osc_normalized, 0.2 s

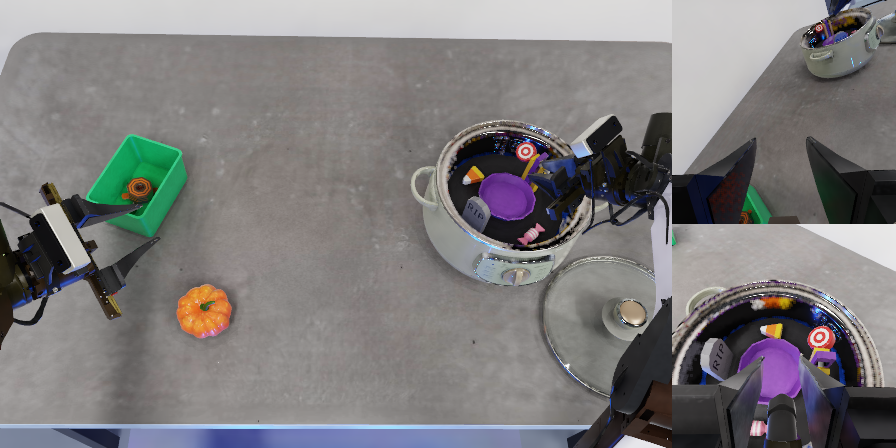R 448 -328 174, 55 54 -64, 67 -74 -4, 28. L 311 206 263, 62 -70 -35, -77 -46 -45, 42. Camera -39 -15 904, 48 -2 -88, -1 -100 1

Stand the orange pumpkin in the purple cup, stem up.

[-0.060, 0.172, -0.003, -0.025, 0.024, 0.088, 0.36, -0.065, 0.126, 0.051, 0.000, 0.000, 0.000, 0.02]
